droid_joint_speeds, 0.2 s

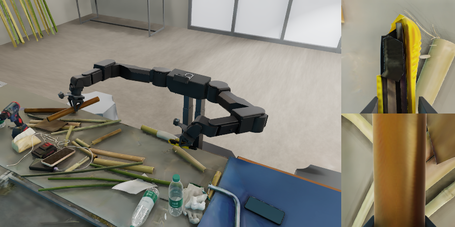R joints -103 71 93 -79 -94 -26 79, 594 -523 129, 34 -1 -94, -29 -95 -10, 35. L joints 99 -52 -90 87 102 -48 -70, 558 197 138, 6 -50 -86, -99 -11 -1, 30. Torso joints 160. Base. Camera 1524 688 1059, -71 -41 -56, -50 87 0

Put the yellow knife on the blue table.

[0.00, 0.01, -0.01, -0.24, -0.11, 0.36, 0.00, 0.84, 0.03, -0.31, -0.01, 0.08, 0.00, 0.01, -0.03, 0.89, 0.000, 0.000, 0.000, 0.00]
